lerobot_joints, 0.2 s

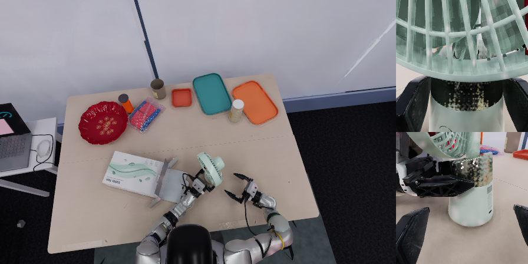R joints -35 -72 85 22 94 -58 53, 270 -171 75, 54 84 -5, 84 -54 -1, 80. L joints -30 6 -47 28 -19 -25 3, 322 -96 75, 70 -71 12, -71 -70 0, 64. Camera 73 -32 1076, 41 0 -91, -4 -100 -1
{"right_j1.pos": -35.5, "right_j2.pos": -72.1, "right_j3.pos": 85.2, "right_j4.pos": 22.0, "right_j5.pos": 94.2, "right_j6.pos": -57.5, "right_j7.pos": 53.3, "right_grip.pos": 99, "left_j1.pos": -30.0, "left_j2.pos": 5.6, "left_j3.pos": -46.6, "left_j4.pos": 27.8, "left_j5.pos": -18.6, "left_j6.pos": -24.6, "left_j7.pos": 2.7, "left_grip.pos": 80}

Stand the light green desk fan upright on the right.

{"right_j1.pos": -35.5, "right_j2.pos": -72.1, "right_j3.pos": 85.2, "right_j4.pos": 22.0, "right_j5.pos": 94.2, "right_j6.pos": -57.5, "right_j7.pos": 53.3, "right_grip.pos": 100, "left_j1.pos": -29.9, "left_j2.pos": 5.5, "left_j3.pos": -46.6, "left_j4.pos": 27.7, "left_j5.pos": -18.7, "left_j6.pos": -24.3, "left_j7.pos": 2.5, "left_grip.pos": 29}
